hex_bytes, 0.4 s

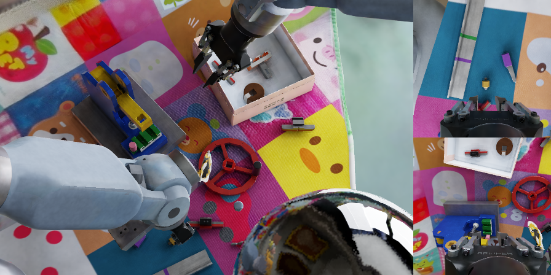R -9 877 483, -42 90 -7, 57 21 -79, 29. L -55 1048 251, 5 100 5, -62 0 78, 31. Camera 1113, 0 92 39, 100 0 0

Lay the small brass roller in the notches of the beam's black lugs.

800800800800800800B728738028B3800800800B0C
